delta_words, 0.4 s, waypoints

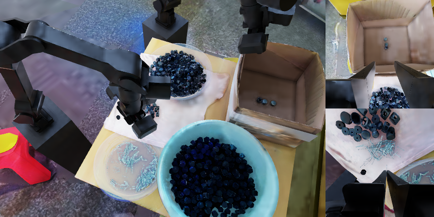R -100 666 303, -9 99 -9, 58 -2 -81, 0. L 266 500 455, 41 90 -17, -33 -3 -94, 34. Camera 716, 0 89 46, 100 0 0

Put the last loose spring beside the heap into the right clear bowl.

R left 2 up 24 away 1 tipaway 1 L right 0 open 1
